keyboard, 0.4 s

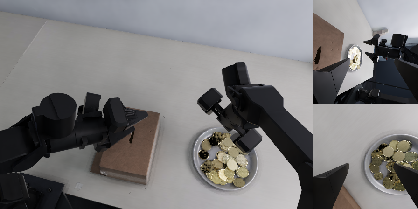R 192 610 279, 0 97 24, 64 18 -74, 86. L -49 485 227, 85 37 36, 41 -91 -2, 86. Camera 715, 0 87 50, 100 0 0

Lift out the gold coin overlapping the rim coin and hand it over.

R> a19 f37 s18 k7 e8
